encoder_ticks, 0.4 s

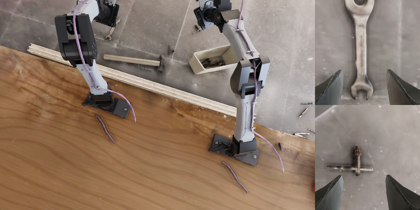R joints 30 144 130 -33 -12 -25, 532 25 68, 47 51 -72, 83 -54 16, 42. L joints 23 105 69 -27 12 21, 377 448 43, 49 -1 -87, -2 -100 0, 43. Camera -110 22 920, 20 7 -98, 34 -94 0
2393,3684,3523,1675,1913,1761,42,2311,3241,2833,1738,2182,2291,43

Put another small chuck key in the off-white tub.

2391,3723,3538,1688,1900,1783,42,2311,3241,2833,1738,2182,2291,43
